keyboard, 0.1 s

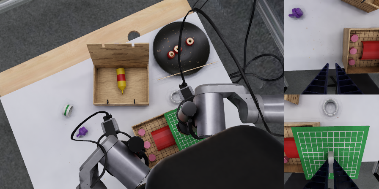R 169 1012 69, 0 100 0, 92 0 39, 12. L -53 991 -21, -3 100 8, 93 0 38, 18. Camera 1129, 0 99 17, 100 0 0

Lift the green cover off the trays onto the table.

R> d26 f3 w9 x12 L> d11 f6 w4
